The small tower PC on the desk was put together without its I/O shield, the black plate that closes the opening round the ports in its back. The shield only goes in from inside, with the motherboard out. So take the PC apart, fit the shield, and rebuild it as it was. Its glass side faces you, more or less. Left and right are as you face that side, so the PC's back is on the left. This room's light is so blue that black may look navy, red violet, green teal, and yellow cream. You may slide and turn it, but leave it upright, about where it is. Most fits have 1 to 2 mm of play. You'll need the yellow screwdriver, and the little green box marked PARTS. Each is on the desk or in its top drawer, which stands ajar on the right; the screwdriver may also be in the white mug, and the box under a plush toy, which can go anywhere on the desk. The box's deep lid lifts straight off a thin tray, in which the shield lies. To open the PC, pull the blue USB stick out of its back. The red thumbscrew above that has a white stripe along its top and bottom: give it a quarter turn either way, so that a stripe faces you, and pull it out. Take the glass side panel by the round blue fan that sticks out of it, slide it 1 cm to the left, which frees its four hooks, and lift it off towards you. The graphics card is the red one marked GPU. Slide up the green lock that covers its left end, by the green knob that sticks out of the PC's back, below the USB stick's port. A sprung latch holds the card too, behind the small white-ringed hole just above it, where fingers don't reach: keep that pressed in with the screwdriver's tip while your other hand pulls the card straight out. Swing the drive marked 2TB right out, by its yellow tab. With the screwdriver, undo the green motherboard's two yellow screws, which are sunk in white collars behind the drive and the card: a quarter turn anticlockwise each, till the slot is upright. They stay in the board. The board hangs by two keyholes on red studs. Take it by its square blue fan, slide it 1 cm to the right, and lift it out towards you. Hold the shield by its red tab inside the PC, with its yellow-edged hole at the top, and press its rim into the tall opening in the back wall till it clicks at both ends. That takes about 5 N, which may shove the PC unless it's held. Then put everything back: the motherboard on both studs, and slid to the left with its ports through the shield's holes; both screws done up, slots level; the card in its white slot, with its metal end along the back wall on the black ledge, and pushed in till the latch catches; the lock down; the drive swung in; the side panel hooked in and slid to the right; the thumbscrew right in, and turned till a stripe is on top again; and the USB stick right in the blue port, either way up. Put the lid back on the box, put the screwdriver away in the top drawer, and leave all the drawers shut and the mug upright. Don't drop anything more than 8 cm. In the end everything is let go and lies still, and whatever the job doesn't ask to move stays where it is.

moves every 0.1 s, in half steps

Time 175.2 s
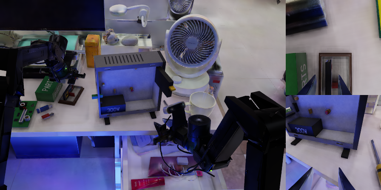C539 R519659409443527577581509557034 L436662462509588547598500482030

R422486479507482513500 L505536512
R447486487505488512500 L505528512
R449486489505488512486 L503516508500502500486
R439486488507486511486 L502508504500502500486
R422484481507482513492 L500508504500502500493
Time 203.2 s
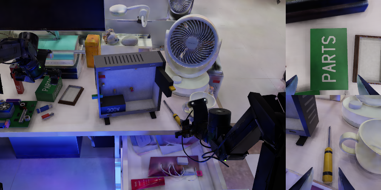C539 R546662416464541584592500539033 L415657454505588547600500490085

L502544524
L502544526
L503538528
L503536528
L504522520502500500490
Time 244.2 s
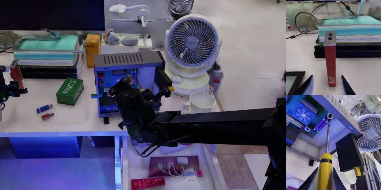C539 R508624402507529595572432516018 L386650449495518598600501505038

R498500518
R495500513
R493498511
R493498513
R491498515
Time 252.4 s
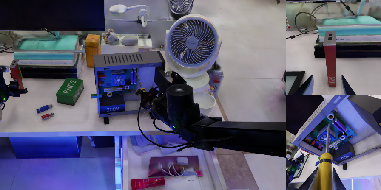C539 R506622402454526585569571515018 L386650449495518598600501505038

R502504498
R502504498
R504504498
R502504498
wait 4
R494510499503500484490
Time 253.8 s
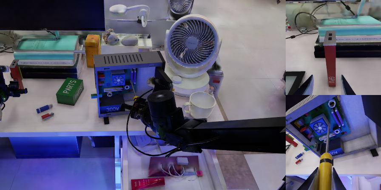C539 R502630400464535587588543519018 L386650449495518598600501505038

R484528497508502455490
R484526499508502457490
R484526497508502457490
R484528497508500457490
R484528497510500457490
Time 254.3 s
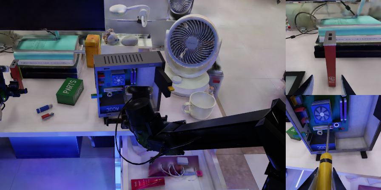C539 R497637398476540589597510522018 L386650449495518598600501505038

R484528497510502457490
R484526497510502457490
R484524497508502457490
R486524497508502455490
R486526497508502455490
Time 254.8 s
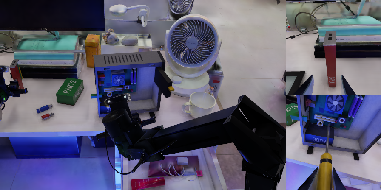C539 R492644397489539591594475522018 L386650449495518598600501505038

R486528495510502457490
R486528495510504457490
R484524497510504457490
R484522497510502457490
R486524501510502457490
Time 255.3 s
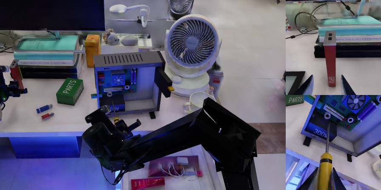C539 R488651396502534594580443520018 L386650449495518598600501505038

R486522505508502459490
R491510507508504473490
R497502512505504487490
R500498518
R500498520
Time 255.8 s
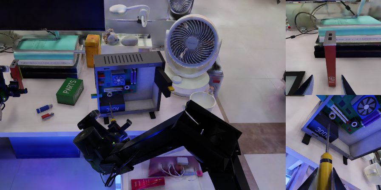C539 R485653398507531595570431517018 L386650449495518598600501505038

R500498520
R498500518
R496500518
R495502514
R499502508
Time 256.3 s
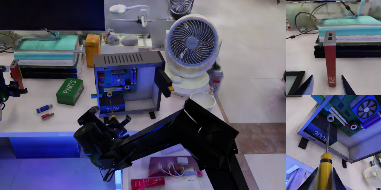C539 R485653402508530595570430516018 L386650449495518598600501505038

R498502504
R498502504
R500502504
hold
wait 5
R499498506
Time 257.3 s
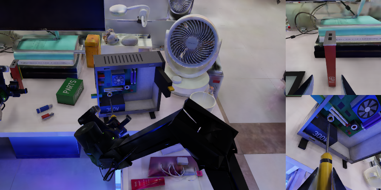C539 R485653402508530595570430516018 L386650449495518598600501505038

R497498510502500498490
R499498514
R499498514501500494490
R499496514
R499496512
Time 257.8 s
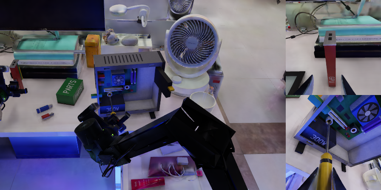C539 R485653406509529595569429515018 L386650449495518598600501505038

R499498508502500496490
R499500508
R499500506
R499498508
R499498508
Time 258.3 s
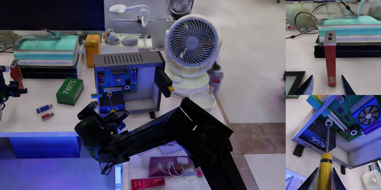C539 R484653408509528595568428515018 L386650449495518598600501505038

R499500508
R499500508
R499500506
R499500506
R499500508
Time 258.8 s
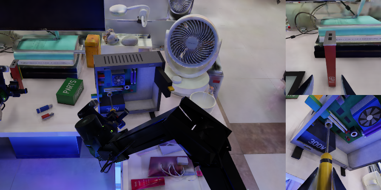C539 R484653409509528595568428515018 L386650449495518598600501505038

R497500508
R499498508
R500498504
hold
R500500500
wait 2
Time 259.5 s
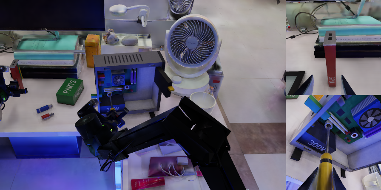C539 R484653410509528595568428515018 L386650449495518598600501505038

hold
R498500500497500516490
R498500500495500533490
R498500500492498543490
R498498500490498545490
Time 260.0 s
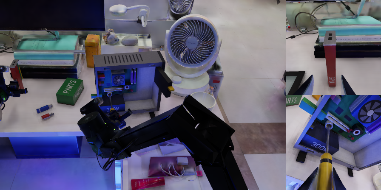C539 R483653410504532595579441517018 L386650449495518598600501505038

R498496500490498545490
R498498500490498545490
R498498500490498545490
R498498500492500545490
R498498498492500545490
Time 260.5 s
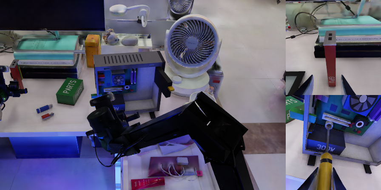C539 R483653410492538592594472520018 L386650449495518598600501505038

R498498500492500547490
R498496500490500545490
R498496500490500545490
R498496500492498545490
R500498500492500547490
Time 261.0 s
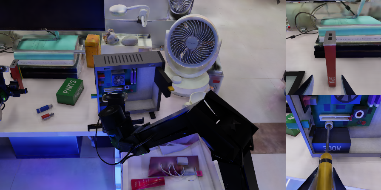C539 R483653410478540589598506521018 L386650449495518598600501505038

R498496500492500545490
R498496500492500545490
R500496500492500545490
R500496500490500545490
R500496500490500545490
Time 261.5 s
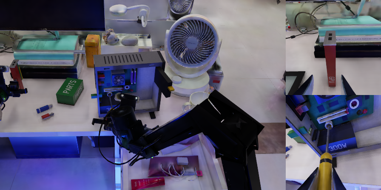C539 R483652410466536587590539519018 L386650449495518598600501505038

R500496500492500545490
R500496500492500545490
R500496500492500545490
R500496500492500545490
R500496500492500545490
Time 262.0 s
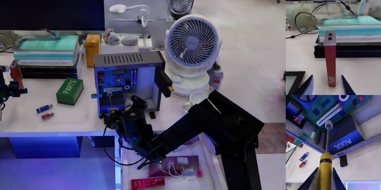C539 R483652410454528584571568516018 L386650449495518598600501505038

R500496500492502545490
R500496500492502545490
R500496498497502516490
R502496498503500490490
R505498491504502478490
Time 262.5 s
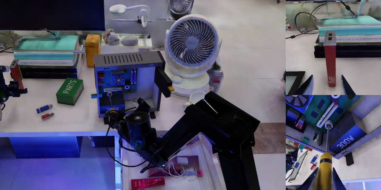C539 R483652410451524584561578513018 L386650449495518598600501505038

R506498483504502480490
R507498467503502484490
R508500461503500486490
R509502467501500490490
R508502473501502492490
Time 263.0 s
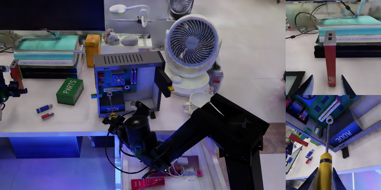C539 R484652403453527584568571515018 L386650449495518598600501505038

R508500475501502494490
R506500477501502494490
R506500481
R504500482502502496490
R504500482501500494490
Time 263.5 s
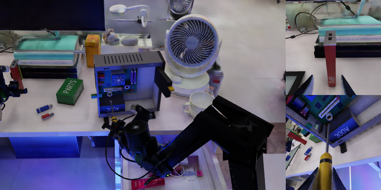C539 R485652399455528585571569515018 L386650449495518598600501505038

R504498482
R505498487
R505502491
R504502496
R502500496
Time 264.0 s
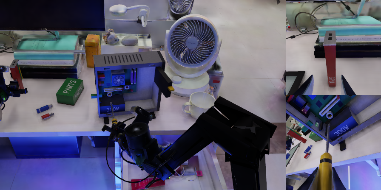C539 R485652397455529584572568515018 L386650449495518598600501505038

R502498496
R502498498
hold
hold
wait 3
R525492484503500486490 L499502516
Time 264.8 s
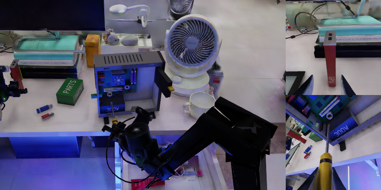C539 R486652397455529585573567516018 L386650449495517598600501505038

R549482467505500471490 L499506532
R540486474504500476490 L501506528
R544494476502500474490 L501508528
R555498469499500468490 L499506534
R548494475502500474490 L501508528
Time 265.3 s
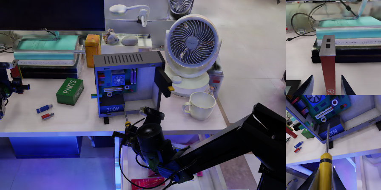C539 R497647390462534586584551518018 L386651456495517598600501504038

R550512481492502477490 L500508526500500498500
R563528482482506478490 L499508532
R557526487480508482490 L499506528
R559534487478508482490 L501504514500498498486
R565538486476510480490 L500502504500498498486
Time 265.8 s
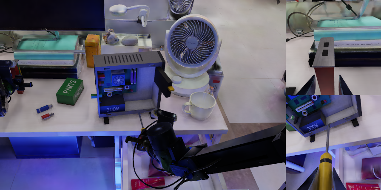C539 R511651386472549583592538508018 L386653461496517598600501504029

R555534489478510484490 L500500502500500498492
R555538489476510484490
R564540492474510482490
R556534493478508484490
R554534495478508484490 L498500502500500500475
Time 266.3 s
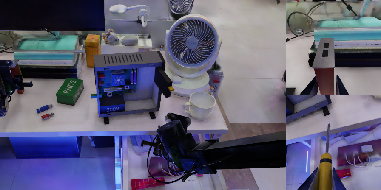C539 R525659385487565575596526495018 L386653461495517598600500505021

R558538499478508482490 L498502500500500500475
R550534499480508484490 L500502500500500500483
R550540501478508484490 L500500500500500500482
R555544505478510482490 L500500500500500500482
R551538503480508484490
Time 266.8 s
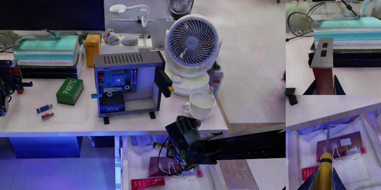C539 R538667385502576565598511484018 L386653462496517598600500505018

R549540506480508482490
R553544513478510480490
R549542510480508482490
R551542513480508482490 L509482489502498496490
R554546519478510480490 L518464478501498492490
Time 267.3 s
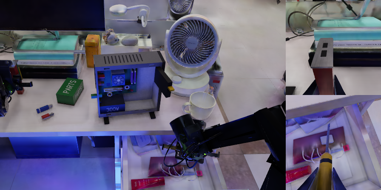C539 R549676389516583553597496477018 L387652460495518598600498505018

R550540515482510482490 L520458478501498490490
R547538514482508482490 L534462473504498484490
R548540520482510480490 L548480459504496476490
R552542521480510480490 L558484454506496473490
R535526509487506485490 L558476454510496473490
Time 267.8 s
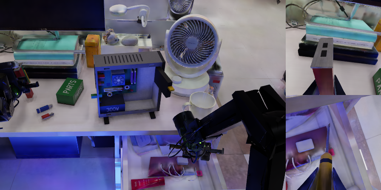C539 R559685394531586540594480472018 L398649451497520598598482507018

R518512496493502493490 L554472453511494471490
R505504493 L554474453509494471490
R505504493 L532476473508496481490
R506504495 L534478473508496481490
R506504495 L542482460508494477490
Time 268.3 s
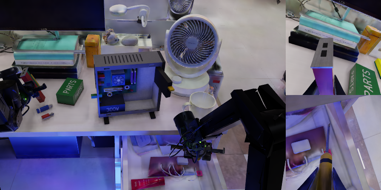C539 R560685394532586539594478472018 L409647441497518598593464510018

R506504495 L558482452510496473490
R504504496 L535480471508496481490
R502502498 L531482471508494481490
L541486462508494477490
L556488453507496471490
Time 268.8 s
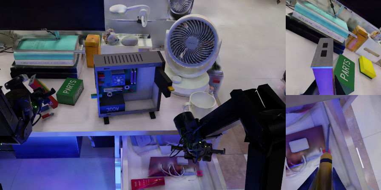C539 R561686394533586538593477472018 L421647432498517598585448511018

L533484471508496479490
L531486471508494479490
L543492462508494475490
L558494454509496471490
L556494457511496469490
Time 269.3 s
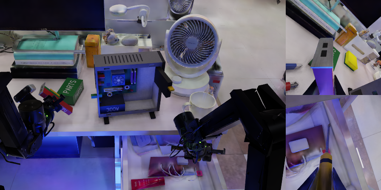C539 R561686394533586538593477472018 L433648423499515599574433510018

L554496459511494467490
L553500461509494469490
L555502465507492467490
L557504467507492467490
L553506467507494469490
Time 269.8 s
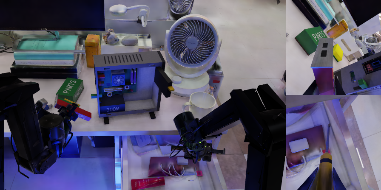C539 R561686394533586538593477472018 L449650414500511599556417509018

L554504473509494467490
L558504477509492465490
L554504481507494467490
L557502487507494467490
L561500490509494467490
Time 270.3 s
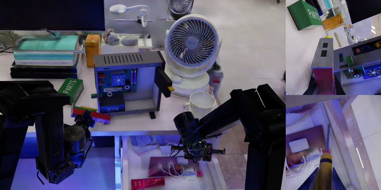C539 R561686394533586538593477472018 L464652409500507600534406506018

L557498491507496471490
L556494497505494469490
L562490500505494467490
L560494500503496472490
L551494507504496476490
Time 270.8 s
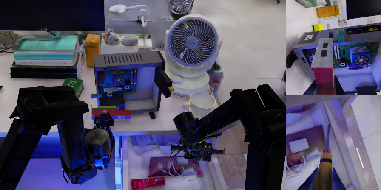C539 R561686394533586538593477472018 L480650409498502600510401502018

L542492516504496480490
L536492517503498484490
L529494513501498486490
L513498515499498492490
L499502516
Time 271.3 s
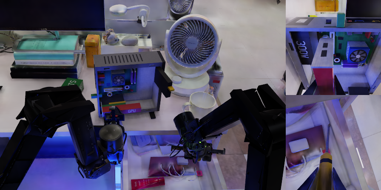C539 R561686394533586538593477472018 L487648413497500600498400500018

L494502517
L496502516
L497502516
L497502516
L497500514
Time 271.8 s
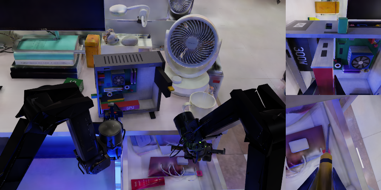C539 R561686394533586538593477472018 L485648417496500600498400500018

L499500510
hold
hold
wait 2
L497500510502502502490
L494498521
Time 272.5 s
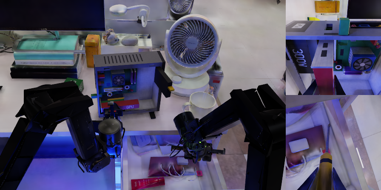C539 R561686394533586538593477472018 L485648419497500600498400500018

L492496527
L491496529502500500490
L493498529
L495500529
L496500516
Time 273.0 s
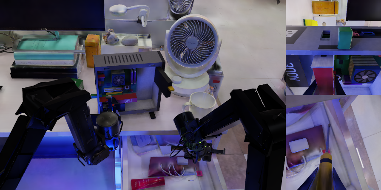C539 R561686394533586538593477472018 L483648426497499600498400499018

L497500514
L494500517
L496500516
L495500513
L497498510
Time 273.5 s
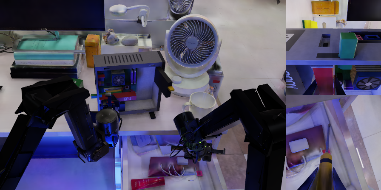C539 R561686394533586538593477472018 L482648429497499600498400499018

L497498510
L495500511502498500490
L495500511
L495500513
L495498511
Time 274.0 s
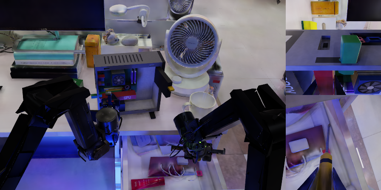C539 R561686394533586538593477472018 L482648430497498600499400498018

L495498509
L495498507
L494498505
L496496504
L496496504
L496498504
L496498504
hold
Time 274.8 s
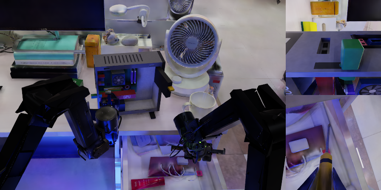C539 R561686394533586538593477472018 L482648431497499600499400499018

hold
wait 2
L500500498
L500500498500498498516
L500500498500498498516
L500500498500500500513
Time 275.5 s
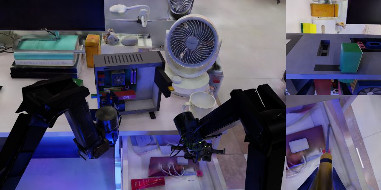C539 R561686394533586538593477472018 L481648432495498600496400498032

L504504498
L504504498
L504502500
L502502500
L503502470
